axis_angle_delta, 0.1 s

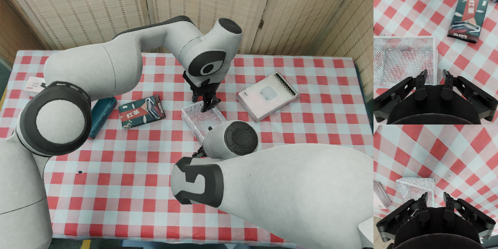R 391 -69 83, 23 14 -96, -59 81 -3, 45. L 571 -45 44, -20 20 -96, 79 61 -4, 45. Camera 145 -18 869, 38 2 -92, 3 -100 -1

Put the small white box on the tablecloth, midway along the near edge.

right position: -0.1 -0.1 0.4; rotation: 0.50 -0.82 -0.29 0.3; gripper: 4.5
left rotation: -0.19 0.17 -0.97 0.2; gripper: 4.5
